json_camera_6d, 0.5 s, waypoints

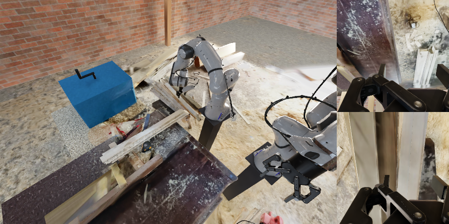R 150 -176 1674, 0 65 76, -85 40 -34, 77. L 364 266 525, -41 76 49, 52 64 -56, 89. Camera 967, 0 -65 -76
{"right": {"position": [0.150, -0.176, 1.674], "rotation": [0.527, 0.644, -0.554, -0.850, 0.401, -0.343], "gripper": 0.077}, "left": {"position": [0.364, 0.266, 0.525], "rotation": [0.746, -0.025, 0.666, 0.522, 0.644, -0.560], "gripper": 0.089}}

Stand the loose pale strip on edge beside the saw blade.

{"right": {"position": [0.146, -0.138, 1.711], "rotation": [0.526, 0.644, -0.555, -0.850, 0.401, -0.341], "gripper": 0.078}, "left": {"position": [0.364, 0.266, 0.525], "rotation": [0.746, -0.025, 0.666, 0.522, 0.644, -0.560], "gripper": 0.089}}
